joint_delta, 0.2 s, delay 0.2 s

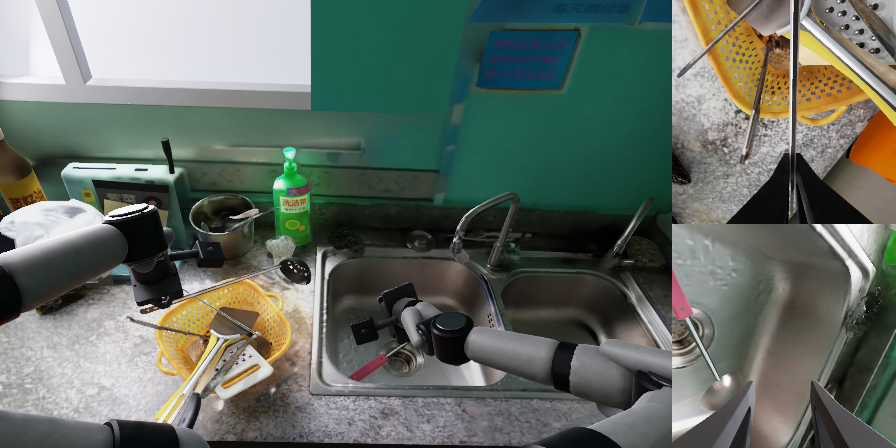R joints -63 54 -80 -113 -18 29 -22, 509 -105 241, 66 24 -71, 62 35 70, 35. L joints -1 128 35 -137 61 53 -57, 405 296 373, 11 5 -99, -90 -43 -12, 4. Camera -88 23 978, 76 -2 -65, 1 -100 3

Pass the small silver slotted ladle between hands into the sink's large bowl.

R449465452358444672592501 L706651715718719448446496
